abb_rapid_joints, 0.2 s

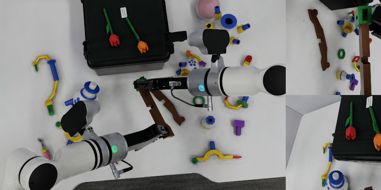R joints 37 104 -114 -59 89 49 -4, 410 6 172, 21 72 -66, 27 -69 -67, 43. L joints -7 -118 113 97 -51 -58 -42, 293 -23 166, 28 -70 -66, 28 -59 75, 10. Camera 160 27 977, 27 -1 -96, -5 -100 0
T_ROB_R: MoveAbsJ [37.4,104.5,-114.1,-59.1,88.7,49.1,-4.4], vmax, fine, tool0;
T_ROB_R: g_MoveTo 42.7;
T_ROB_L: MoveAbsJ [-7.3,-118.4,113.0,96.8,-51.2,-58.5,-41.9], vmax, fine, tool0;
T_ROB_L: g_MoveTo 10.0;

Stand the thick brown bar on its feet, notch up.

T_ROB_R: MoveAbsJ [35.4,101.2,-114.0,-63.5,88.8,50.7,-2.5], vmax, fine, tool0;
T_ROB_R: g_MoveTo 42.9;
T_ROB_L: MoveAbsJ [-8.4,-116.0,115.0,96.6,-52.1,-56.2,-43.5], vmax, fine, tool0;
T_ROB_L: g_MoveTo 0.0;
